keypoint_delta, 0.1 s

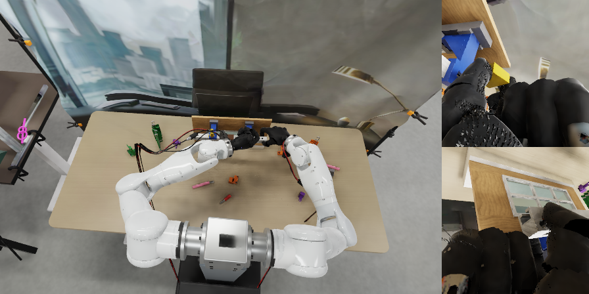R 216 1050 653, -69 72 -1, -5 -6 -100, 18, tips -17 -136 202, -15 -159 195, -21 -125 110, -6 -125 109, 8 -117 98. L 147 981 649, 22 56 80, 92 -38 2, 24, tips -13 126 205, -3 158 197, -19 123 108, -9 124 93, 8 116 92. Camera 1262, 2 86 50, 100 -2 0

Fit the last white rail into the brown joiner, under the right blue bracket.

R500500500499499482501501517t499499500i500500500l500500500 L518498497455507508496481510t500500500i500500500
